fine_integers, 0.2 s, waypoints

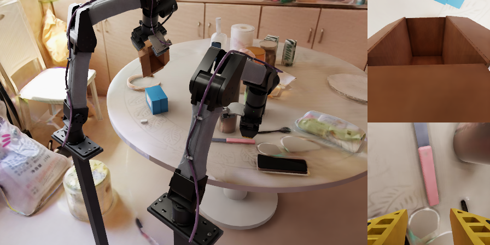R 391 -212 73, 15 17 -97, 87 44 21, 44. L 391 266 264, 33 47 -82, -94 22 -26, 72. Camera -427 -637 730, 61 54 -57, 66 -75 0
39084,-21162,7265,16069,26325,3505,4387,39073,26608,26449,-16564,19244,1972,7214

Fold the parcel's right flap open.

39083,-21164,7276,16086,26325,3493,4277,37820,24655,25537,-19037,20324,-834,5622
